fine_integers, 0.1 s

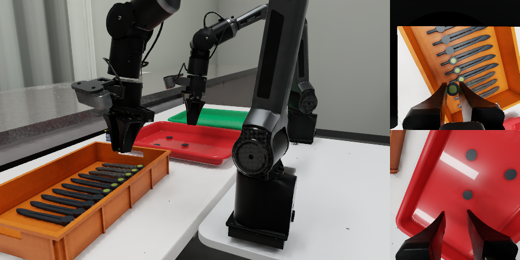R 267 -36 85, 3 23 -97, 50 -85 -19, 31. L 277 274 104, 10 10 -99, 95 -29 7, 20. Camera -89 745 293, 39 -88 -27, -91 -41 0
26745,-3630,8489,-28257,-7500,-1237,3095,27687,27360,10432,-25044,-18571,-2179,1974

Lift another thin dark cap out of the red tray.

28530,-3944,7529,-29044,-8184,-2335,3082,28697,30069,8557,-24642,-16969,-3945,1456
